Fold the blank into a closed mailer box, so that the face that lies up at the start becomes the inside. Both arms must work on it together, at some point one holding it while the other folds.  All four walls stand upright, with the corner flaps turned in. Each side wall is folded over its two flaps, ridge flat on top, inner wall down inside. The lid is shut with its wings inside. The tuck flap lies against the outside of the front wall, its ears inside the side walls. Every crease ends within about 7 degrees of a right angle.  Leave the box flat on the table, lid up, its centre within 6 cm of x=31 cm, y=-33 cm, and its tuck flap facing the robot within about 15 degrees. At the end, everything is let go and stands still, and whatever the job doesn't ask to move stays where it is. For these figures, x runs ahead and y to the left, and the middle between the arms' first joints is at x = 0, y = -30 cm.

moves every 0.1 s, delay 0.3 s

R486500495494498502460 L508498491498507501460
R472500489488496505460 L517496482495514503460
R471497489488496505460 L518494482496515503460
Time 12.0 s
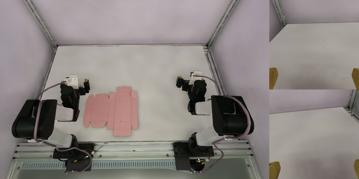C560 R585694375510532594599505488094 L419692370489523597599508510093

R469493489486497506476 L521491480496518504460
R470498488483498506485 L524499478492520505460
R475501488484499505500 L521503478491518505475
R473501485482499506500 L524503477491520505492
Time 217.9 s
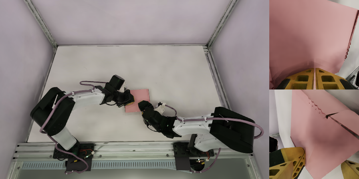C560 R509704328459557571529582451060 L505702337569571515570430514000

L499502498
R501504498 L499502498
R501505498 L499502498
R501505498498499498500 L499501498
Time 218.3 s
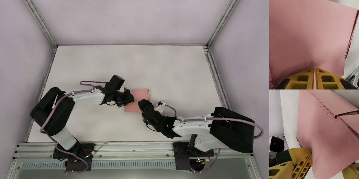C560 R508701330458553574524585453060 L505702338569571515570430514000

R501505498498499498500 L498502498
R501505498 L498502498
R501505498 L498502498
R501505498 L499502498
R501505498 L499502498
R501505498 L499502498
R501504498 L499502498
R500503498 L499501498
R500502499 L498502498
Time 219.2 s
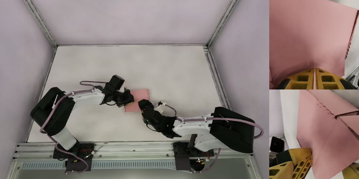C560 R508702330459554574525584452060 L505702337569571515570430514000

L498502499
L498501499
L499501498
L499501498
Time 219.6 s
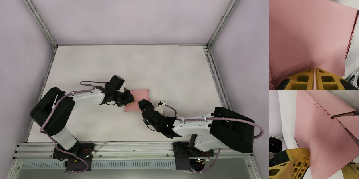C560 R508702329459555573526584452060 L505702337569571515570430514000

L499502498
R500500494 L499502498
R501501488 L499501498
R503499484 L499502498
R507497484 L498502499
R514493491504497495500 L498501499
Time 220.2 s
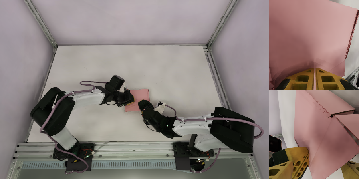C560 R508702328458555572526583451060 L505702337569571515570430514000

R519493497506491490500 L499501498
R522495500508485485495 L499502498
R521500499507480482495 L499502498
R518504496507477480495 L499501499
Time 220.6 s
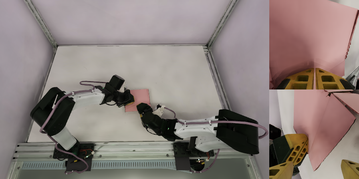C560 R506699323453554570528584454060 L505702337569571515570430514000

R516507493506475480495 L499501498
R515510491506473479495 L499501498
R514511491506473480495 L499502498
R514512491507472481495 L498502499
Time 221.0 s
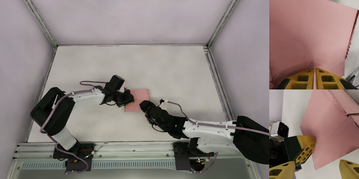C560 R512695326449555567544583466053 L505702337569571515570430514000

R512511491509471483495 L498501499
R512510492511471486495 L499501498
R511510492512471487495 L499502498
R512510492512471488495 L499502498
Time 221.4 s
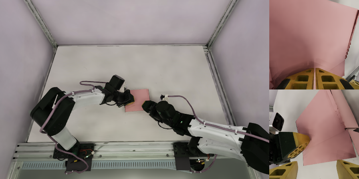C560 R517696326445559558563576482046 L505702337569571515570430514000

R510508493513470489495 L499501498
R510508494514469490495 L499502498
R509508493514469490495 L499502498
R508509492514469490495 L498501499
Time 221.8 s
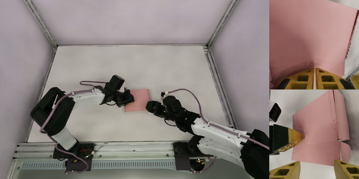C560 R522697328440560553572570502040 L505702337569571515570430514000

R507510492513468490495 L498501499
R505509493513468491495 L499502498
R503504496514469492495 L499502498
R500498498516469494495 L499502498
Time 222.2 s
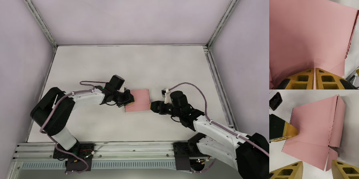C560 R527698330435561545575561526034 L505702337569571515570430514000

R500497499517469496495 L499502498
R501501498518469497495 L499502498
R501504496517470498495 L498501498
R500505496518470500495 L498502499
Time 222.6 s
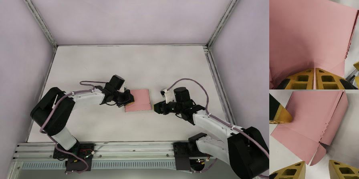C560 R531701332431564534570548553026 L505702337569571515570430514000

R500505497518470501495 L499501498
R499506497519470501495 L499501498
R498506497519470501495 L499502498
R496506495518470502495 L499501499
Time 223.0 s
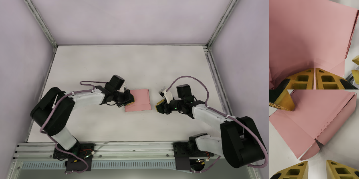C560 R533705333426563525556537574019 L505702337569571515570430514000

R496506495518471503495 L499501498
R495506494517473504495 L499501498
R494506492515475505495 L499501499
R494503492512479505495 L498501499
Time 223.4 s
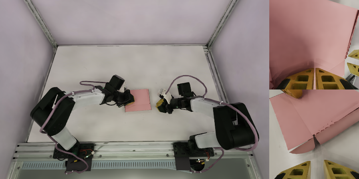C560 R533708335423562516538525589013 L505702337569571515570430514000

R493503492510481505495 L498502499
R493502492509482506500 L499502498
R493504492508483506500 L499501498
R494503490505486505500 L499502498
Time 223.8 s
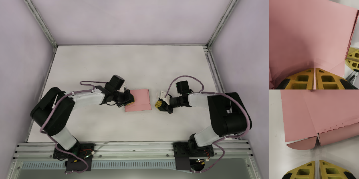C560 R532711337420560508518510598001 L505702337569571515570430514000

R495500490502490505500 L499501498
R496497490500493505500 L499502498
R496497490498496505500 L499501498
R496498489497497505500 L499501499
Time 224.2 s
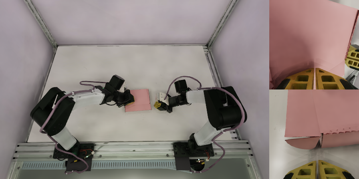C560 R531713338419559503504500600000 L505702337569571515570430514000

R497498489496497504500 L498502499
R498499490496498503500 L499501498
R499500492496499502500 L499502498
R499500495 L499501498
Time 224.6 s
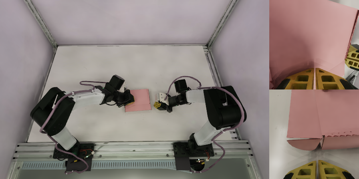C560 R530712337418557501501499600000 L505702337569571515570430514000

R500501497 L498501499
R500502498 L499501498
R501502498 L499502498
R501502498 L499501498
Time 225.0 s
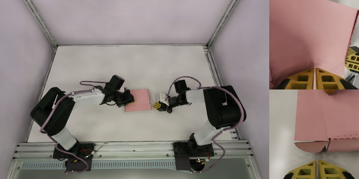C560 R530711336417555499500501600000 L505702337569571515570430514000

R501501499 L498502499
R500501498 L498502498
R500501498 L499502498
R501501499 L499501498
R501501500 L499502498
L499502498
L499501498
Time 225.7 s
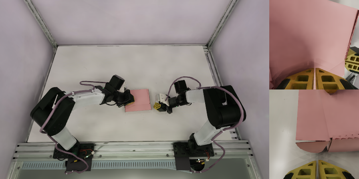C560 R530712335417555499500502600000 L505702337569571515570430514000

L499501499
L498501499
L498502498
R498502501 L499502498
R495504500 L499502498
R496504501 L499502498
R494504502 L499502498
R493504505 L499501498
R493503505503500500500 L499501498
R493503505503500500500 L499501499
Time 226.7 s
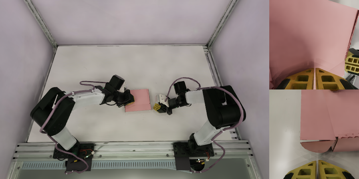C560 R529713333417556497500505600000 L505702337569571515570430514000

R495502505503500500500 L498502499
R496501506503500499500 L499501498
R497501505503500499500 L499502498
R497501505503500499500 L499502498
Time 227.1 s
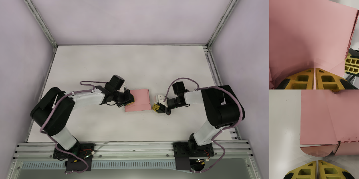C560 R527713333417555497500505600000 L505702337569571515570430514000

R498502506504500499500 L499501499
R498502506504500499500 L499502498
R499502505503500499500 L499502498
R500502503 L499501499
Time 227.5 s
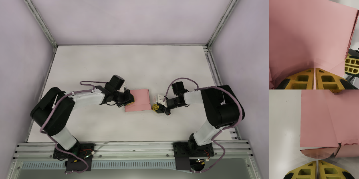C560 R527713333416555497500506600000 L505702337569571515570430514000

R500502502 L498501499
L499501499
L499502498
L499501498
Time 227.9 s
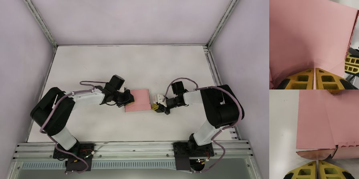C560 R527713334417555498500503600000 L505702337569571515570430514000

L499502498
L499501498
R499499500 L499501498
R497499500 L499501499
R496499500 L498501499
R496499501 L498502499
R498500501 L499501498
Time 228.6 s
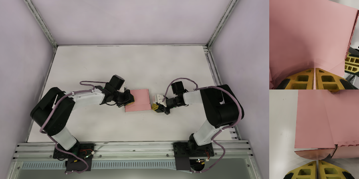C560 R526714334417556498500503600000 L505702337569571515570430514000

L499501498
L499502498
L499501498
L499501498
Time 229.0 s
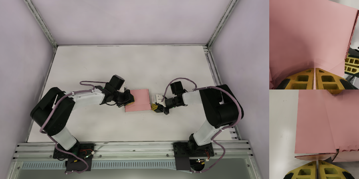C560 R525713334417556498500503600000 L505702337569571515570430514000

L499502498
L498502499
L498501499
L499501498
R499500499 L499502498
L499502498
L499502498
L499501498
L499501499
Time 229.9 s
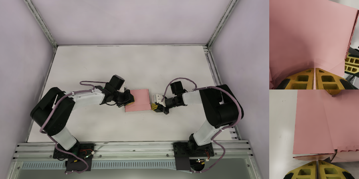C560 R525713335417556498500503600000 L505702337569571515570430514000

L498502499
L499501499
L499501498
L499501498
L499502498
L499502498
R502499500 L499502498
R505499501 L498501499
R508496501 L498501499
R510493500 L499501498
R510484504 L499502498
R510475507 L499502498
R505466514 L499502498
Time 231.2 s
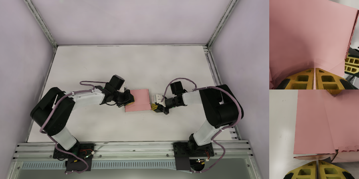C560 R526714335417556499500503600000 L505702337569571515570430514000

R502463519502499502500 L499502498
R497466519 L499501499
R495470518 L498502499
R496477511 L499501499
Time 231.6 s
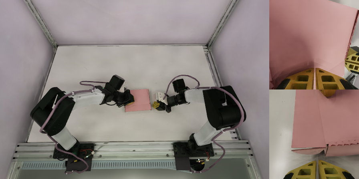C560 R528708338418557499500502600000 L505702337569571515570430514000

R498484505 L499502498
R500490499 L499501498
R500491499 L499501498
R499491501 L499501498
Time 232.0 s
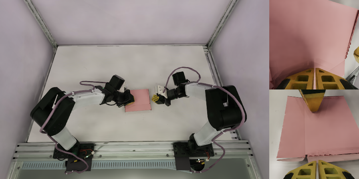C560 R527703343417556500500500600000 L505702337569571515570430514000

R499490501 L499501498
R499491502 L499501499
R499492501 L498501499
R499494500 L499501498
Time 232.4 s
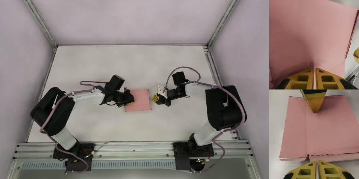C560 R527703343418557499500502600000 L505702337569571515570430514000

R499496499 L499501498
R499496500 L499501498
R499497501 L499502499
R499497501 L499501498
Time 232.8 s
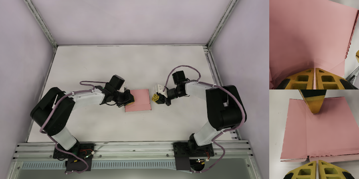C560 R527702343417556498500504600000 L505702337569571515570430514000

R500498501 L499501498
R500498501 L499501498
L499501499
L499501499
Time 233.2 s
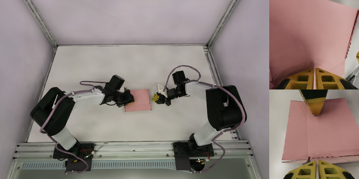C560 R526701342417555498500504600000 L505702337569571515570430514000

L498501499
L499501498
R496504503 L499501498
R493507505 L499502498
R493507506 L499501498
R492510506 L499501498
R492512506 L499501499
R492514506 L498501499
